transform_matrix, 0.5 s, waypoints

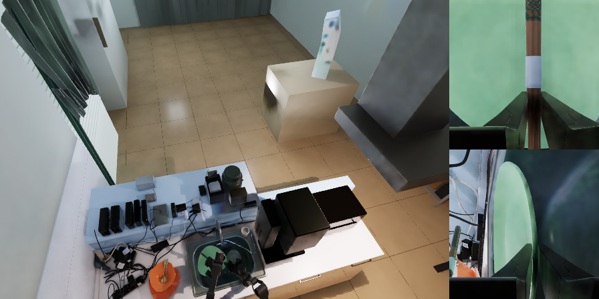R 490 -22 -5, 72 63 -30, -12 -32 -94, 3. L 488 65 67, 41 7 -91, 61 -76 22, 8. Camera -65 126 2064, 64 -16 -75, -25 -97 0
right matrix: 0.687 -0.117 0.717 0.490 -0.711 -0.315 0.629 -0.022 0.153 -0.942 -0.300 -0.005; gripper: 0.003
left matrix: 0.675 0.613 0.410 0.488 0.646 -0.760 0.071 0.065 0.356 0.217 -0.909 0.067; gripper: 0.008

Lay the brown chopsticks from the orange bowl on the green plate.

right matrix: 0.687 -0.117 0.717 0.490 -0.711 -0.316 0.629 -0.023 0.153 -0.942 -0.300 -0.005; gripper: 0.000
left matrix: 0.671 0.621 0.405 0.502 0.657 -0.751 0.064 0.055 0.344 0.223 -0.912 0.006; gripper: 0.000
